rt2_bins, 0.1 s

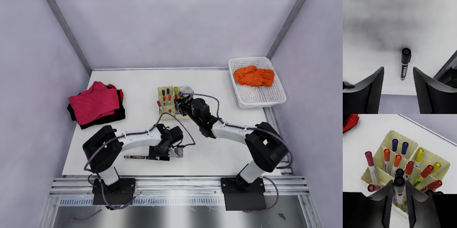R 374 -11 178, 81 54 -23, 57 -81 12, 18. L 151 130 48, 5 14 -99, -100 2 -4, 46. Camera -160 16 970, 51 1 -86, 0 -100 -2

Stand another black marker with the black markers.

0 128 128 128 128 128 128 210 129 128 124 127 128 128 114
